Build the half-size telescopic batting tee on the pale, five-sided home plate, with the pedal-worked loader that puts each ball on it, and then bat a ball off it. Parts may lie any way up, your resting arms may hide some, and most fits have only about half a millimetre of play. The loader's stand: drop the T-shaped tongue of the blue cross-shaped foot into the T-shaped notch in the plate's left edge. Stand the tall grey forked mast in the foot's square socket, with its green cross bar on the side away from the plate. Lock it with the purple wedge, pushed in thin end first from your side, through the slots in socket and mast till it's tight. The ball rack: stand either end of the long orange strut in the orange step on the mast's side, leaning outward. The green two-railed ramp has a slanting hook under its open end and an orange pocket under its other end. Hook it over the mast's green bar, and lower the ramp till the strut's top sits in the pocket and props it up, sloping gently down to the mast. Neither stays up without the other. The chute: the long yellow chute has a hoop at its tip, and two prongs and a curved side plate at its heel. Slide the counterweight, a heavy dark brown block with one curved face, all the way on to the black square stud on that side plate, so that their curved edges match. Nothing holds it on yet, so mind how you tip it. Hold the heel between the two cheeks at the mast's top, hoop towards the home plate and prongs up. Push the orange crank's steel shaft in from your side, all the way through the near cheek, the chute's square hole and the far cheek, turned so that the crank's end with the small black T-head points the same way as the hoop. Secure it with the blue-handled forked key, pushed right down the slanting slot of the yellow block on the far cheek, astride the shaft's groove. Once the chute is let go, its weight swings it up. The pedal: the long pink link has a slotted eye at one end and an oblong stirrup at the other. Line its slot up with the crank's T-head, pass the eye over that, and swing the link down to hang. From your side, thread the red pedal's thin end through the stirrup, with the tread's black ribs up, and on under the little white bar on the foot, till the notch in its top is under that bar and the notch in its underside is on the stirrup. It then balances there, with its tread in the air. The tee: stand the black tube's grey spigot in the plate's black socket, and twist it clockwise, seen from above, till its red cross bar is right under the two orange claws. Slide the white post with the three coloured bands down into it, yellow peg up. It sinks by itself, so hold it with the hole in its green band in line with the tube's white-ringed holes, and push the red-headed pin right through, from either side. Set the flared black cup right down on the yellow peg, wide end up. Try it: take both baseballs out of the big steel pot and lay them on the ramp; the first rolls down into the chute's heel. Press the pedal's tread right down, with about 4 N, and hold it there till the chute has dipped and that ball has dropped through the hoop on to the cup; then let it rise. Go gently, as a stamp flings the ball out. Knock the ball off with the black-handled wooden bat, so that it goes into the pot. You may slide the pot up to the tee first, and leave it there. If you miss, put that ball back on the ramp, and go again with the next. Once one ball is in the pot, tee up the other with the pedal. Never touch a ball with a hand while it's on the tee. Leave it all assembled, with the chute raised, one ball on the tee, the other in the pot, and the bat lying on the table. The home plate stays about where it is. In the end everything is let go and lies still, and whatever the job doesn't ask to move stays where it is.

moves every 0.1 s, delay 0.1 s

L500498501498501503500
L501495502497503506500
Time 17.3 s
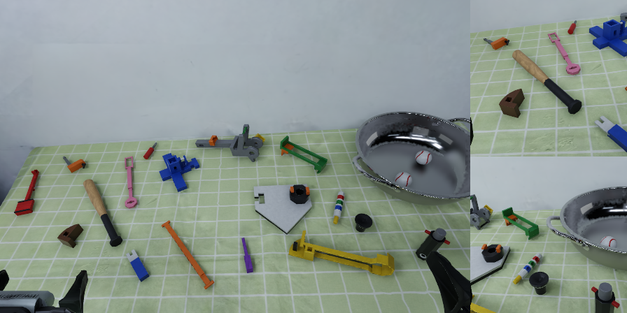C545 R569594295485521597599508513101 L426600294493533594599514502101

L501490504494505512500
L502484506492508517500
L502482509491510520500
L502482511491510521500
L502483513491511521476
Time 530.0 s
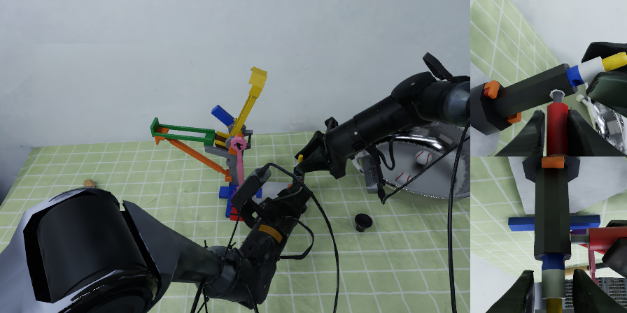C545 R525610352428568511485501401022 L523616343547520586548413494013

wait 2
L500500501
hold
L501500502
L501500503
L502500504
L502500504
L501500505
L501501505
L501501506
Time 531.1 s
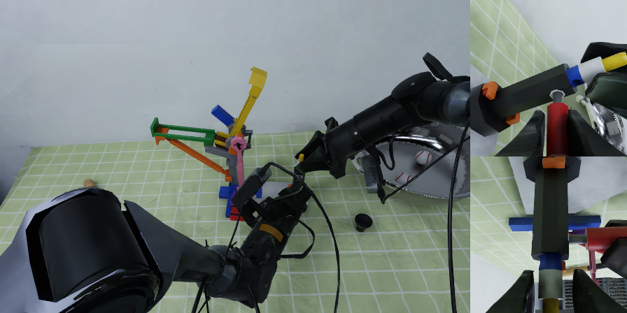C545 R525610352428568511485501401022 L524616343547519586548413494013

L500501507
L500500500
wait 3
L500500500499500500490
L500499499497500500490
L500499500496500500490
L500499500495500501490
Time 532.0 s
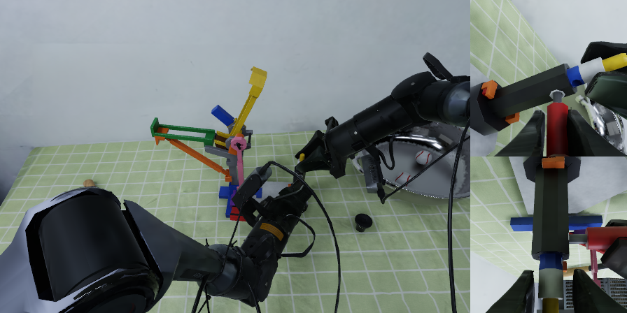C545 R525610352428568512485501401022 L524616344547520586548412494013

L500499502497500500490
L500499503
L501499504
L501499504
L501500504
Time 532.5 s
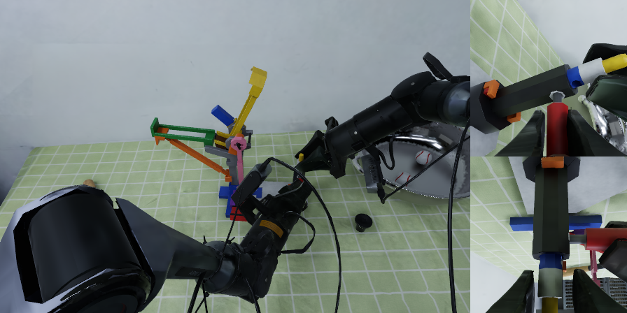C545 R525610352428568511485501401022 L524616344547523585549413497013

L501500505
L501500505
L501500505
L501500506
L501500507
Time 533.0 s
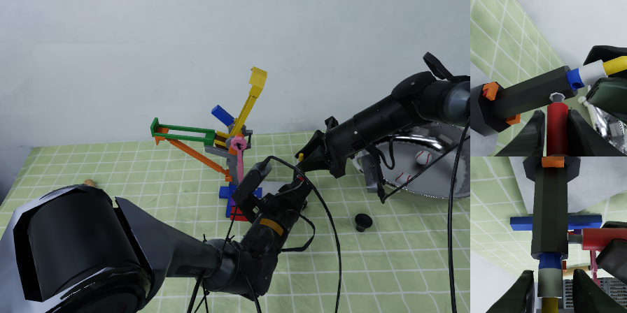C545 R525610352428568512485501401022 L524616344547523585548413497013

L501500507
L501500507
L501500506
L501500505
L501500505
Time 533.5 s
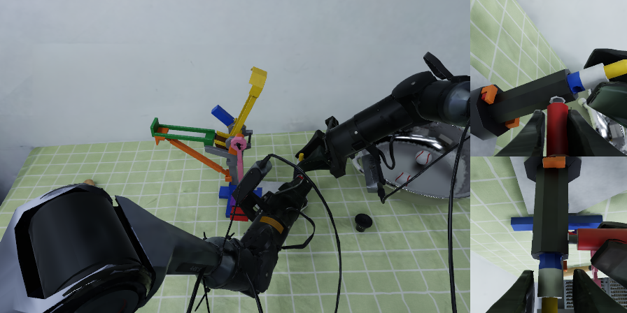C545 R525610352428568512485501401022 L524616345547523585548412498013

L501500505
L501500504
L500500500
L500500500
hold
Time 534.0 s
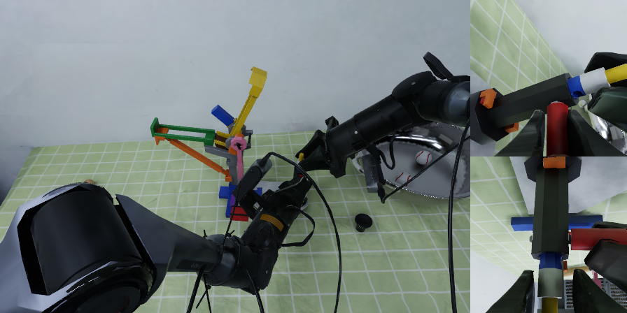C545 R525610352428568512485501401022 L524616346547523585548412497013

hold
hold
hold
L500500500
hold
L500500501
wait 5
R504497499
R508494499 L500500500
R510492499 L500500499
R508492498
R509490499 L499500500500500500514
R510489499 L499500500500500500513
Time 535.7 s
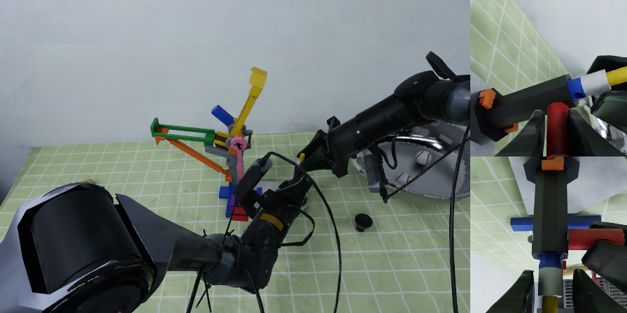C545 R526610352428568511485500401022 L524616346547523585548412497014

R511488499 L499500500500500500510
R512488504 L501500498
R512489506503502499500 L501500497
R510490506503503499500 L501500498
R508492506503503499500 L501500498
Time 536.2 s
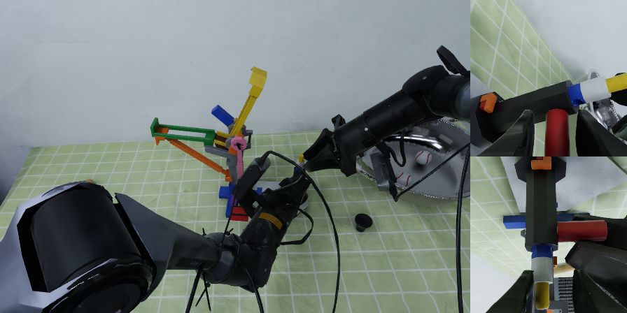C545 R528608350427568508488499401021 L524616347547523585548412498025

R506494506502503500500 L501500498
R506495506502503500500
R506496506502502500500
R506496506
R505496505
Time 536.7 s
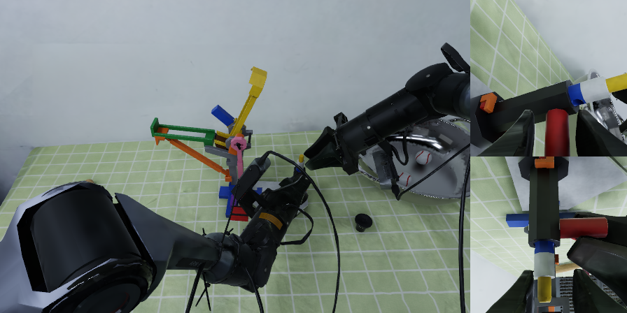C545 R529607350428568509487500401021 L524616347547523585548412498025

R503496504
R501497503
R500498502
hold
hold
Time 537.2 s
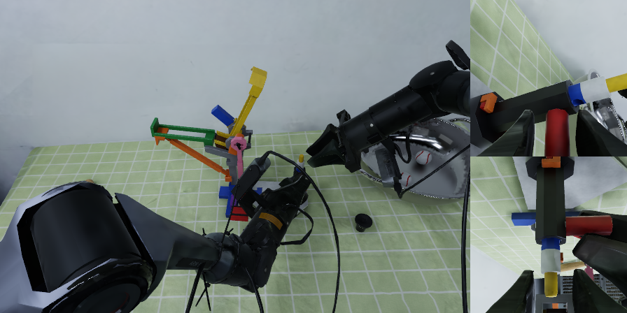C545 R530606351428568511486501401021 L524616347547523585548412498025

hold
R503499500502500497500
R506498498504499495500
R512497495508496490500 L500499495
R517498491510494487500 L499498491
R521500490512493484500 L498497483
R523501489513493482500 L497495478
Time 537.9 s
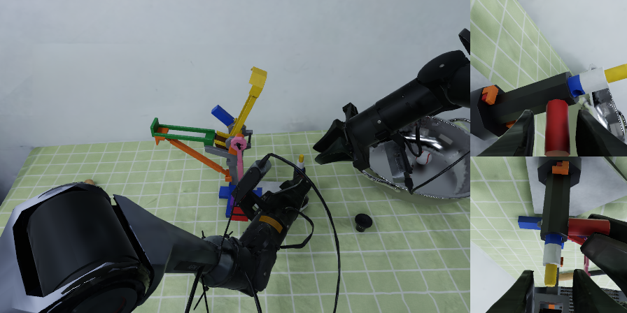C545 R533603350433573514489510401021 L524616345547524585548413497025

R526502490514492481535 L497491476502499502500
R528502491514492480535 L498487476503499505500
R529503491514491480521 L498483479504499509500
R529503492514491480500 L498481481505499511500
R529503493514490479500 L495486486506499514500
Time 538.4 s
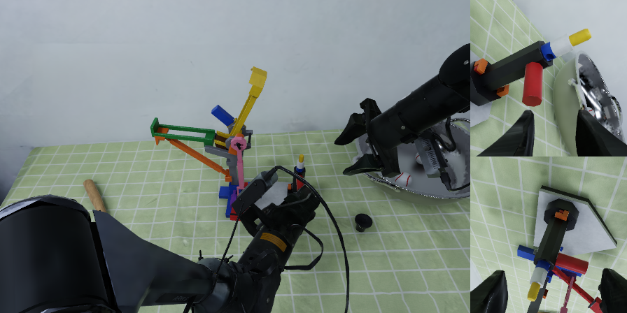C545 R545602346452584525506531405055 L524610334547523585554416493025

R530503494513490479500 L493493489506499516500
R529504494513489478500 L492497491506500517500
R529504494513489478500 L492498492506500517500
R528504495512489478500 L492497492507500517500
R528504497512488478500 L492497492507500517500
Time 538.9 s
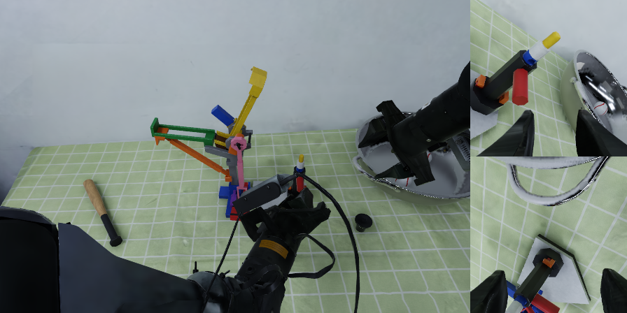C545 R557601343473589536528543414056 L522606330543523587570431484025

R527504498512487479500 L491496493507500517500
R526504498512487479500 L491495493507500517500
R523503498511486479500 L492496495506499514500
R522503499511485478500 L493497496505499511500
R519503499511484479500 L495499498503499506500
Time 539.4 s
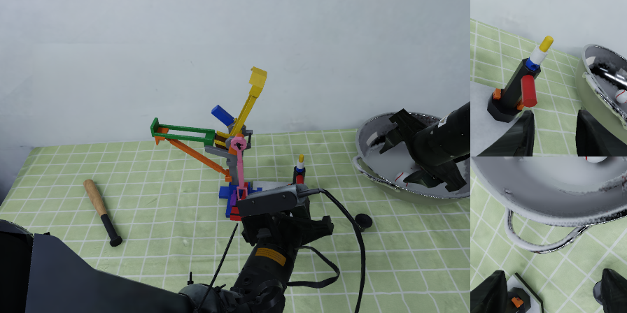C545 R568602342491588547553544427056 L520604326540524589583450476025

R517504500510484479500 L496500500501499503500
R513505500510483480500 L497500501
R510505499509482480500 L498500501
R506506499509480481500 L498501501
R503507499508480481500 L498502501
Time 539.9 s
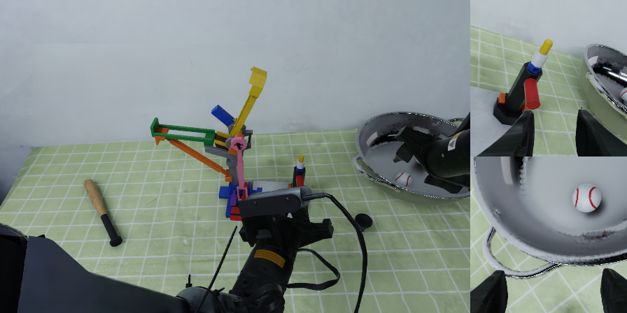C545 R574604341502583556574537444056 L519603326539524589585454475025

R499509498508479482500 L498501501
R497509497507479483500
R493510495506478485500
R490511494506478486500
R487513493505478488500
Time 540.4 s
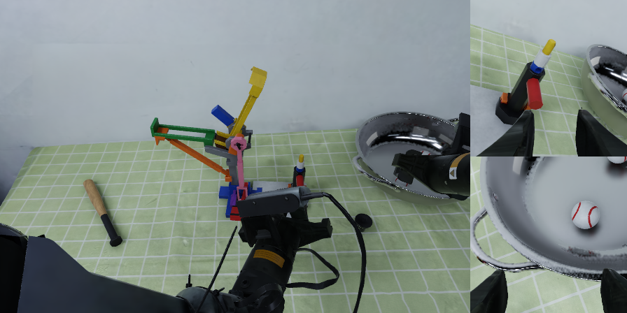C545 R576607339504576565592521468056 L519603326538524589585454476025

R484514492505478489500
R481514490504477490500
R479515487504477491500
R477517484503476492500
R476518483503477493500
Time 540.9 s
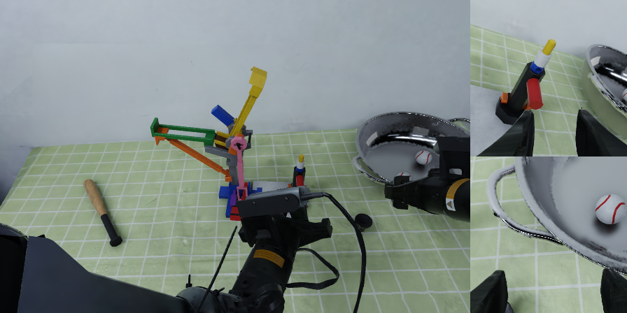C545 R570613335495572569600508499056 L519603326538524589585454476025

R481512488502483495500
R482511488501485497500
R484511488501487498500
R484512486500487499500
R485511488500489499500
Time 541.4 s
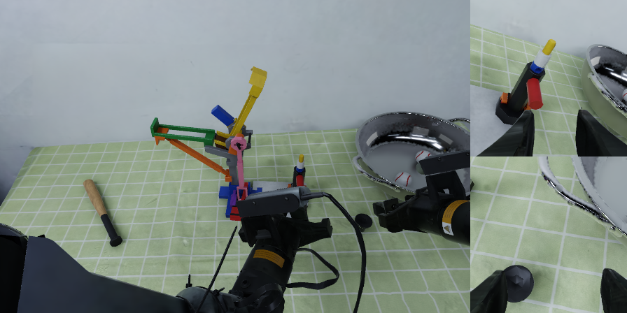C545 R564617330485571569598501521056 L519603326538524589585454476025

R487509490500491499500
R489509491499493499500
R490509491499493500500
R491509491499494500500
R490509491499493500500
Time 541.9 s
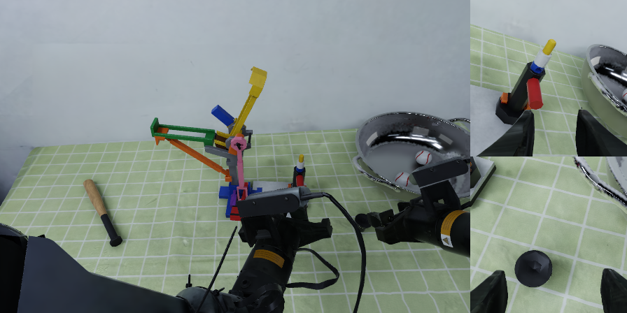C545 R561619327480571568596500529056 L519603326538524589585454476025

R490509491499493500500
R492508492498495500500
R494508494498496500500
R496507495498497500500
R496507495
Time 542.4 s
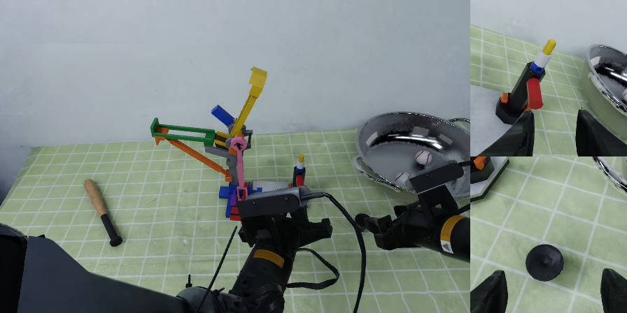C545 R560620325477571567594499534056 L519603326538524589585454476025

R496507495
R496506496
R497505497
R498503498
R499502499
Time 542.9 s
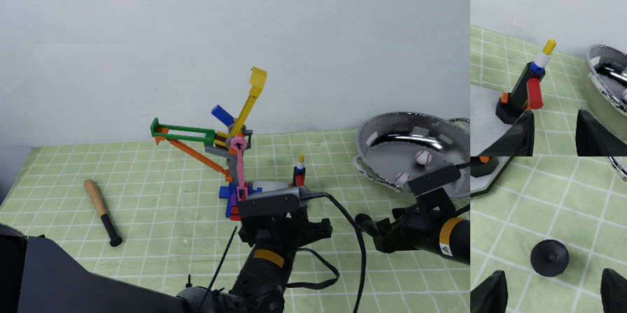C545 R559621325475571565593500536056 L519603326538524589585454476025

hold
hold
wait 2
R498504502500500500495
R497508505500500501495
R496514510
